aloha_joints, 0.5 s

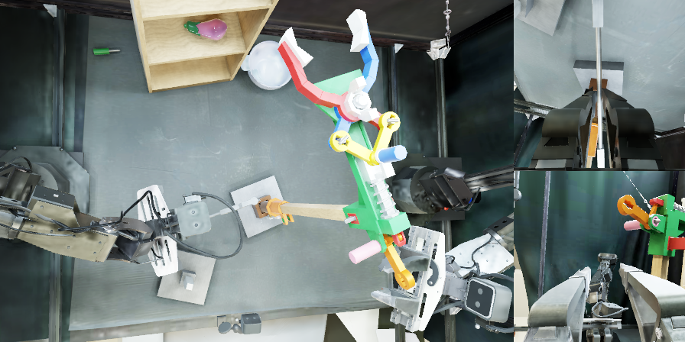R joints 36 -19 39 42 -65 -54, -125 -79 444, 9 87 48, 98 -17 12, 28. L joints -20 -27 47 21 37 -50, -64 161 159, 1 -59 -80, 96 23 -16, 4. Camera -4 200 850, 6 -26 -96, -1 -97 26
[-0.346, -0.471, 0.821, 0.367, 0.646, -0.875, 0.06, 0.637, -0.333, 0.675, 0.732, -1.139, -0.936, 0.45]

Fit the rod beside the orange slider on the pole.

[-0.385, -0.404, 0.531, 0.559, 0.571, -0.608, 0.00, 0.557, -0.359, 0.741, 0.621, -1.006, -1.014, 0.47]
